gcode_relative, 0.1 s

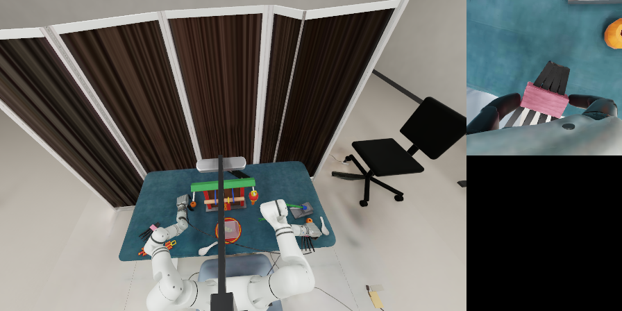R 285 -458 87, 12 17 -98, 25 -96 -13, 55, tips 0 94 122, -9 138 139, -14 82 80, -29 82 69, -48 84 66. L 568 282 58, 14 -48 -87, 96 30 -1, 90, tips -1 72 131, 10 153 139, 14 82 76, 29 81 63, 47 85 58. Camera -106 -20 1255, 69 -2 -73, -7 -100 -4

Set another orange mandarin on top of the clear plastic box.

T1 G91 G1 X-0.8 Y0.2 Z-0.1 A3.2 B-1.5 C-2.0 S10.0
T2 G91 G1 X0.0 Y0.0 Z0.0 A0.0 B0.0 C0.0 S95.8
